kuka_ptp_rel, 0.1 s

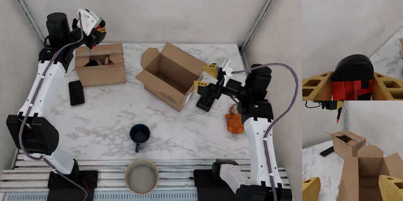R joints -6 58 60 -23 -61 -19, 285 -192 359, 56 81 -17, 83 -56 1, 66. L joints -4 96 96 -15 28 28, 497 181 391, 80 -55 -23, -60 -73 -32, 39. Camera -157 6 973, 49 -3 -87, -1 -100 3

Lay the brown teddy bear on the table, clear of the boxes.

R: GRIP(65.6)
L: PTP_REL {A1 0.81, A2 -0.19, A3 -1.70, A4 0.80, A5 3.86, A6 3.02}
L: GRIP(0.0)
